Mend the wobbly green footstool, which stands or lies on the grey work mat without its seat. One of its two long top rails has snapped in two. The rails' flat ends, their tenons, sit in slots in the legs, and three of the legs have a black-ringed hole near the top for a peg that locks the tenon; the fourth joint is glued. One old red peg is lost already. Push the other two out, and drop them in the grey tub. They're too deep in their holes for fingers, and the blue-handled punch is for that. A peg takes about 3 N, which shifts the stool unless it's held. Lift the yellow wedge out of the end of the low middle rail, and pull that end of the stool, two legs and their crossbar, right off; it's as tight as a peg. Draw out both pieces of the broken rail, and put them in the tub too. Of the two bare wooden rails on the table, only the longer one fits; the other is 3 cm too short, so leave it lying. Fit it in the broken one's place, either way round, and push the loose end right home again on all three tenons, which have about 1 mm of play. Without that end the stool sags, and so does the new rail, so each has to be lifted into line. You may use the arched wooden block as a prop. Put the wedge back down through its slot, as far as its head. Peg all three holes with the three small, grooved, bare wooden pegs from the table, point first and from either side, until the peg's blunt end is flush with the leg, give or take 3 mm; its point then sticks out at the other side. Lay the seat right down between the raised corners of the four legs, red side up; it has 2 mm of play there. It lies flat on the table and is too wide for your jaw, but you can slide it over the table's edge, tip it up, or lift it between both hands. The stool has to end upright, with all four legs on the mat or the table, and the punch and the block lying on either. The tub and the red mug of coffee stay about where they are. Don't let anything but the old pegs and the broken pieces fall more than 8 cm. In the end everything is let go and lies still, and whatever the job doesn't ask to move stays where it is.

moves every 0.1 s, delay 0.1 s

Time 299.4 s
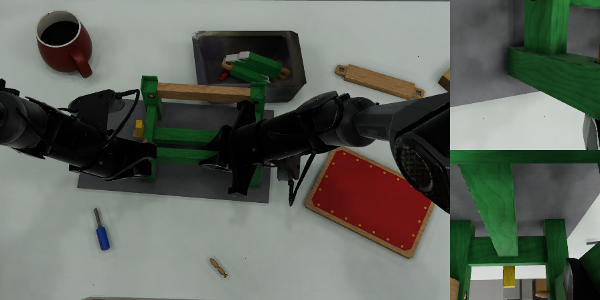C566 R492719344431572508489501401014 L471719339551585512586449494002

R500503495 L497499507
R500503495 L498499506
R500503495 L498499505
R500503495 L499499505
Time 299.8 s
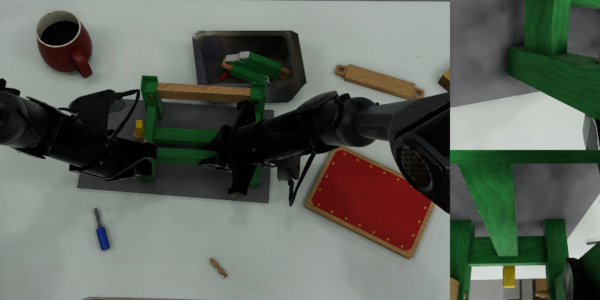C566 R492719344431572508489501401014 L471719339551585512586449494002

R500503495 L499499505
R500503495 L499499505
R500503495 L499499505
R500503495 L498499505
R500503495 L498499505
R500503495 L499499505
R500503495 L499499505
R500501497500500499490 L499497494
R499499500 L499496482
R498497502500500500490 L497488481502502501505
R498495505501501500490 L496481480502507501505
R497495504501501500524 L499485482500508500505
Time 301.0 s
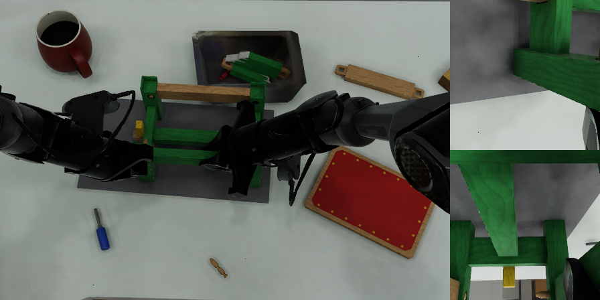C566 R492719344432573508490501401014 L469717339549586517587451494003

R498496503501501500524 L501493482498506500500
R498496503501501500518 L503499482497503499500
R496494505 L504501482496503499500
R496493505 L504501482496503499500
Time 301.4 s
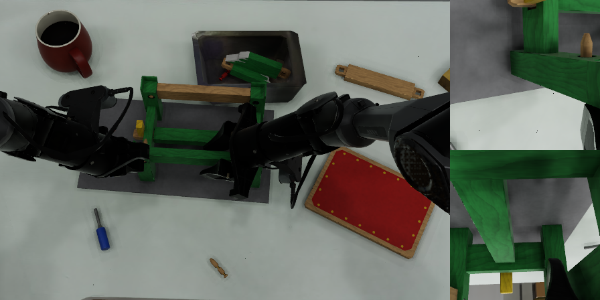C566 R493720343432573507489499401036 L468714339548586517587453490005

R496493505 L504501483497503499500
R496493505 L504500485497503499500
R496493505 L503495487501510500500
R496493506 L501490490505516501500
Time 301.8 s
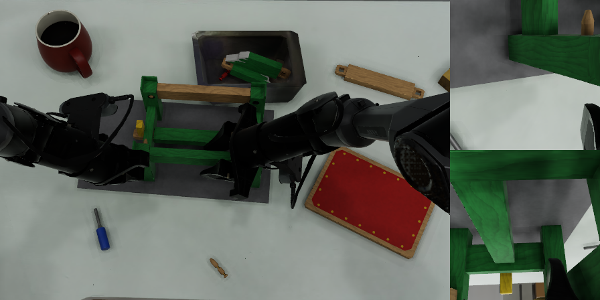C566 R493720343432573507489499401036 L469714336549586514587452489005

R505485505 L499487490508521502507
R513476505 L499486490509523503507
R518468502 L500485491510523503509
R518458504504500503500 L501485492510523503506
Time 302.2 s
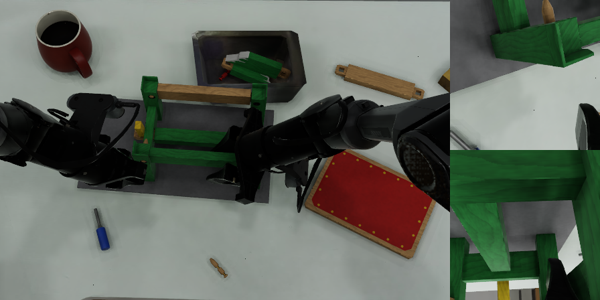C566 R497721342435575506489498401037 L469710333550586510583455467012

R509457502508494502500 L504486494510524503510
R501459499512487500500 L507486496509524503508
R495464494514481498500 L510488501510523503511
R493468491516479497500 L512489507510523503508
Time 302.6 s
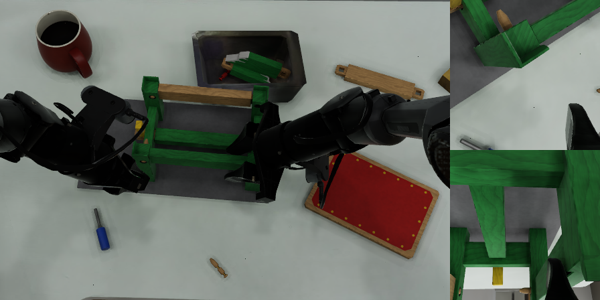C566 R502714340437577505496503400037 L470706330550586506572462443025

R492472488516478497495 L513493511511523503509
R491474485515477496495 L513495513511523503505
R490477483515476496495 L513499514510523503500
R491478486515477496500 L512502513509523503500
